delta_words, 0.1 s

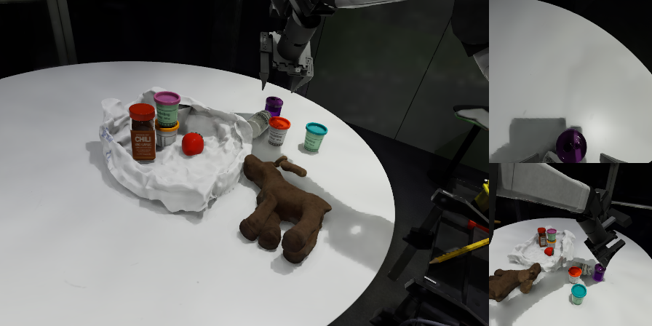R 119 258 718, -7 77 63, 99 0 11, 71. Camera 360, 8 56 82, 99 -14 0

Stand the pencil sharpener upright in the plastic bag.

R left 7 down 20 away 14 tipaway 2 tipleft 2 open 1
